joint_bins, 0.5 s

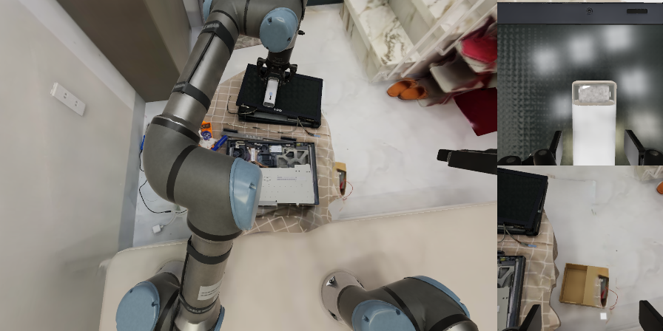R joints -71 -53 -112 -77 81 15, 373 -367 315, 51 0 -86, 1 -100 1, 87. L joints -106 -143 -31 -100 94 -8, 749 -26 83, -5 8 -100, -15 -99 -7, 60. Camera 229 24 628, 31 4 -95, 6 -100 -3

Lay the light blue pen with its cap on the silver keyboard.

128 128 128 128 128 128 255 128 121 156 107 128 128 87
